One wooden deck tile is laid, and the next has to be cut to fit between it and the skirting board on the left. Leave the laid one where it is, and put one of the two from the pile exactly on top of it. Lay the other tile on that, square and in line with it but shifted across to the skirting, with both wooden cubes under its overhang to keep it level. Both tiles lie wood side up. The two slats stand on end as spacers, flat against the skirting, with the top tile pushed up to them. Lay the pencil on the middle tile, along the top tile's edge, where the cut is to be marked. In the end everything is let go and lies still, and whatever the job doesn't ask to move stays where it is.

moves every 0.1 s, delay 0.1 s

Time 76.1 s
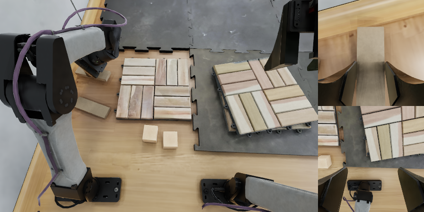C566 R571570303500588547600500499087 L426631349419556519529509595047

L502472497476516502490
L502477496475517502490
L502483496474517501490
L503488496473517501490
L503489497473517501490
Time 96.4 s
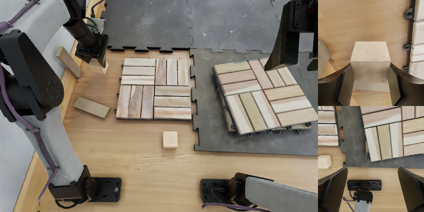C566 R571570303500588547600500499087 L437626352505597522598499480052

L476511514499485501490
L481507510499488502490
L485507505500492502490
L489507502500495503490
L490509501500497503490
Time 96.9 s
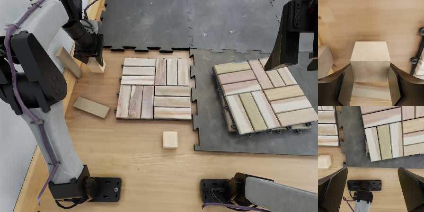C566 R571570303500588547600500499087 L433630356504598522600498492052

L490512500500497503490
L490510501500497503490
L490508503501497503490
L489507504502497503490
L489510503501498503490
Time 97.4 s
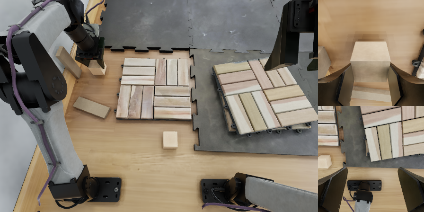C566 R571570303500588547600500499087 L433633355504598520600498493052

L490510502501498503490
L490506504501498503490
L489504504501498503490
L489502504501498503490
L490502503501498503490
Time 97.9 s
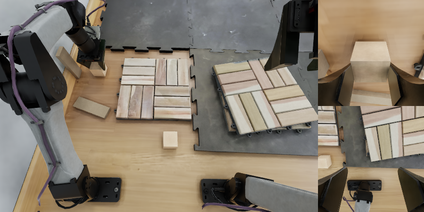C566 R571570303500588547600500499087 L433636355504598520600498493052

L490502503501498503490
L490502503501498503490
L491502502500498503490
L492502501500498502490
L495502501
L498499501
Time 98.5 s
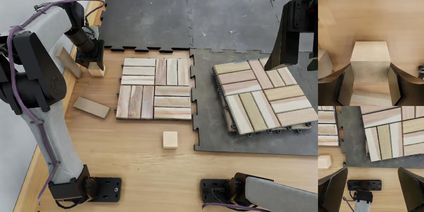C566 R571570303500588547600500499087 L431637356501598521600500495052

L500499501
hold
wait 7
L501499501500500500519
L501499501500500500519
L500499501500500500517
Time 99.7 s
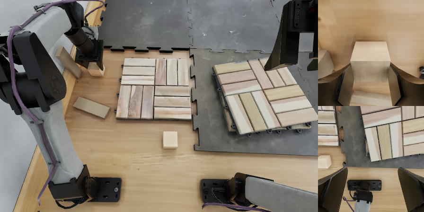C566 R571570303500588547600500499087 L430637356501598521600500495061

hold
hold
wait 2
L501482499500500501500
L501466497500499501500
L501462487500492504500
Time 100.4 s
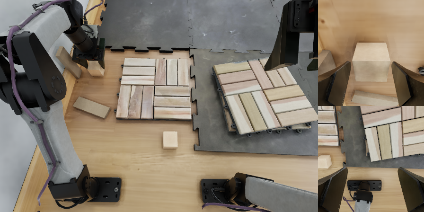C566 R571570303500588547600500499087 L430634358500597523600501496070

L502466474500485507500
L502475463500479509500
L504475463503477510500
L503476470508476511500
L500479475511475512500
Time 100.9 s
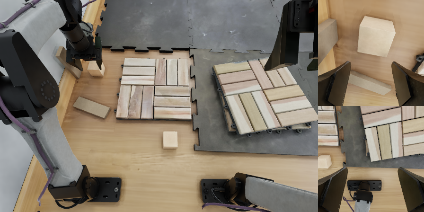C566 R571570303500588547600500499087 L430627348487597520598510515070

L498482477513475512500
L498483478514475513500
L498484479515475513500
L498484478516475513500
L497485478517476512500
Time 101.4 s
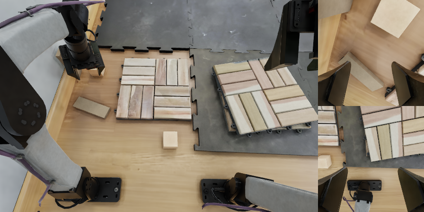C566 R571570303500588547600500499087 L431624336467592522588521543070

L496485476518476512500
L496486476519477513500
L496487476520477513500
L496488476521478513500
L495489476522478513500
